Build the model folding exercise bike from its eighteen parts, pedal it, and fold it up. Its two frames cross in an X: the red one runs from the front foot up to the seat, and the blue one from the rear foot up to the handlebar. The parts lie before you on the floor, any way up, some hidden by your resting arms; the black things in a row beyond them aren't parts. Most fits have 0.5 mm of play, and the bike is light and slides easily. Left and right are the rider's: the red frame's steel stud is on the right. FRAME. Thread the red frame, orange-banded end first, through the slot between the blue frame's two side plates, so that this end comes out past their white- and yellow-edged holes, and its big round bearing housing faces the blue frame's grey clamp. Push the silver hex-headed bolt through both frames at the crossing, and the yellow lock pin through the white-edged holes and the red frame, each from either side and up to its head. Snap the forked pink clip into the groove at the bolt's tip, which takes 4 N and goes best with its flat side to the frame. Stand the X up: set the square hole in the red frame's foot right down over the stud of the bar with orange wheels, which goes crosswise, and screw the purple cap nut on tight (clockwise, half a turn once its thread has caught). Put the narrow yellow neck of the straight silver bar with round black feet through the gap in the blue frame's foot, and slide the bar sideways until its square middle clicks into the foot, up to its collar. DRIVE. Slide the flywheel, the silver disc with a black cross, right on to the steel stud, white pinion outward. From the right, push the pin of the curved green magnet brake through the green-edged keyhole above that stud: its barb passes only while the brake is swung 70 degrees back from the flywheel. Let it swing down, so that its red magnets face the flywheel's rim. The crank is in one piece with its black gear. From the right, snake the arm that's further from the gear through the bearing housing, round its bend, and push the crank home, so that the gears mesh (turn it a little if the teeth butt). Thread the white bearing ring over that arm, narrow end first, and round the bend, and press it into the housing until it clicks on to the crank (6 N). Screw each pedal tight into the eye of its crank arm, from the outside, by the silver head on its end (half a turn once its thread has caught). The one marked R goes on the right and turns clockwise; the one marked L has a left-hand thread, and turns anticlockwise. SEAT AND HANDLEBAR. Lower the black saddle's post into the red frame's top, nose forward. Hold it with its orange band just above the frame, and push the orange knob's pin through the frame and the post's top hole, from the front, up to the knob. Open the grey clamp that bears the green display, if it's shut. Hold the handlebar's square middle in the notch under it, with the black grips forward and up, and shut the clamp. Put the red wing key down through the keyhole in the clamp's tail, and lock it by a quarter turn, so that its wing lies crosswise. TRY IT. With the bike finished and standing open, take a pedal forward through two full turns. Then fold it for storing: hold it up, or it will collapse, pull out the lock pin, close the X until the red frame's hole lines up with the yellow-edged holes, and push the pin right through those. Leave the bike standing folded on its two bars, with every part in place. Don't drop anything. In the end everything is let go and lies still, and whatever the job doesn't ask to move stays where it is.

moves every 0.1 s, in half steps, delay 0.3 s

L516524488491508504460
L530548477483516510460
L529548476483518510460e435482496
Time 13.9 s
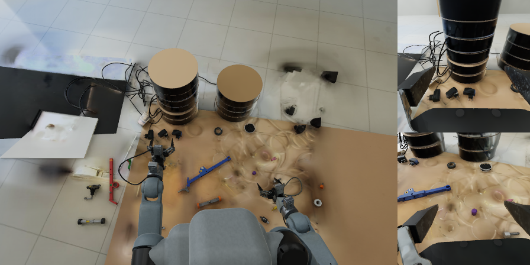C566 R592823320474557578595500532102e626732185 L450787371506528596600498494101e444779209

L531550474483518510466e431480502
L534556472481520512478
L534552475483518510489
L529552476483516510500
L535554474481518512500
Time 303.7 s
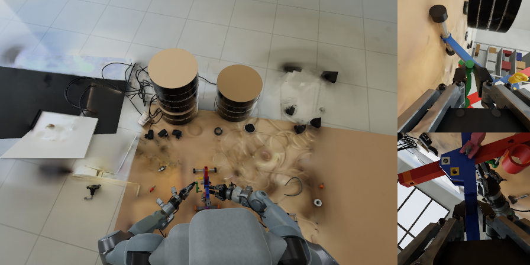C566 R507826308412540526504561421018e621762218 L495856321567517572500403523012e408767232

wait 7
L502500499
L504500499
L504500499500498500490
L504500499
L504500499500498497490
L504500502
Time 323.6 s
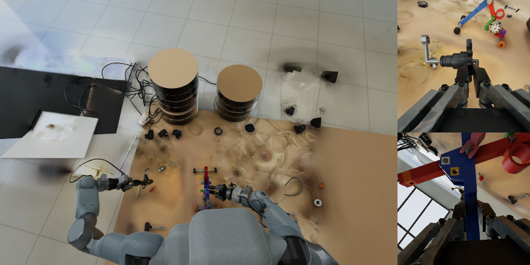C566 R507826308412540526504561421018e621762218 L419839318585551512525482405008e390746246

L544506505501538514493
L544508505501538514493
L545508506499536516493
L544510505499536516493e512484556
L544510505498536517493e514480559
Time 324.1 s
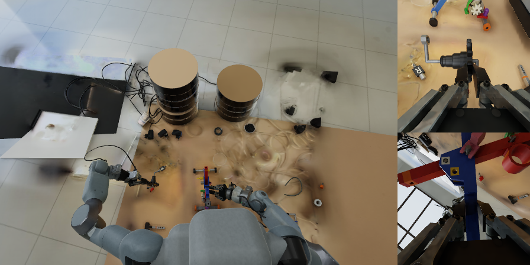C566 R507826308412540526504561421018e621762218 L428843318576563484494483402008e392744258

L540512503497536520493
L542512503497536520493
L542514503497534520493
L542516503496532521493e536486565
L541518502494532522493e541482572
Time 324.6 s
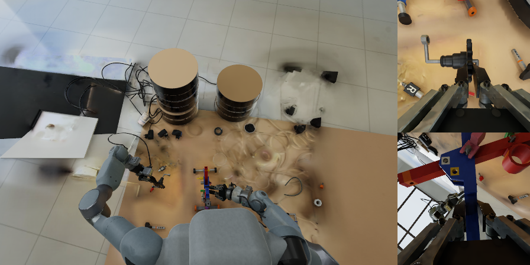C566 R507826308412540526504561421018e621762218 L438847318555573461467477409008e397741272

L534522502494534525493
L537526502495532524493
L521516502498518514493
L507518500499506506493e523486530
L494526499e522486529
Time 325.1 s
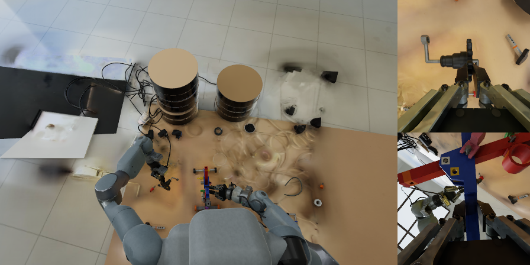C566 R507826308412540526504561421018e621762218 L448853318525580445447464423008e408741287

L494530499499504506493
L497524500
L500520500
L499518498498500501493e520494517
L500516497e521492522
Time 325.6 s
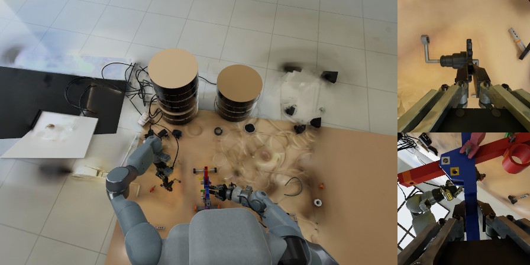C566 R507826308412540526504561421018e621762218 L451858318518581443444461427008e415741294

L493514500500504503493
L496514501
L500512500500500503493
L499506498
Le504492509
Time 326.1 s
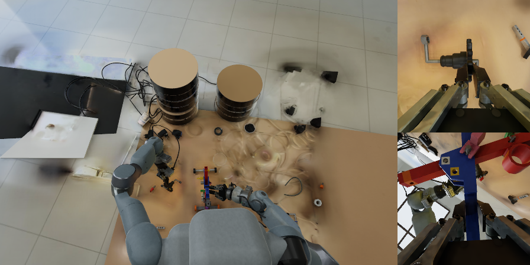C566 R507826308412540526504561421018e621762218 L451863318517580443444460427008e420741297

Le503492508
hold
hold
hold
L500508500
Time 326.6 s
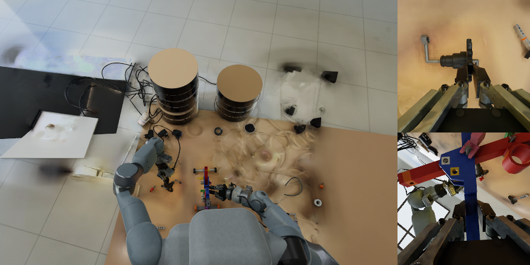C566 R507826308412540526504561421018e621762218 L451864318516580443445459427008e422741298

L500518497502502499493
L501524494
L500524493
L500514497500500500514e516504508
L499506498500500500513e509496508
L496502495498502501510
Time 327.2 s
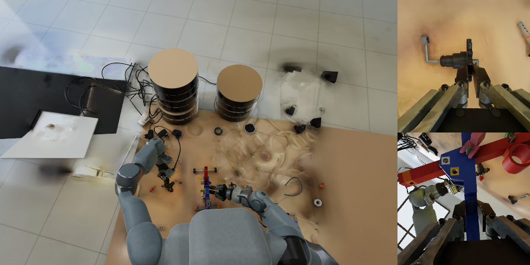C566 R507826308412540526504561421018e621762218 L451867318516581443444460428008e423742298

hold
hold
hold
hold
L494464525
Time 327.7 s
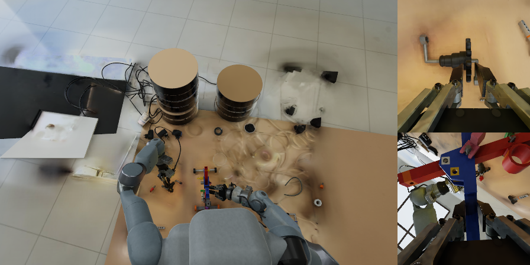C566 R507826308412540526504561421018e621762218 L451868318515581443443460428019e424741299

L487428550502500499500
L484442542521494494516
L486474511534488492516
L490492473533490490511
L504494469533492490500e404446435
L504494469533490490500e416454428
L497496470533490490500
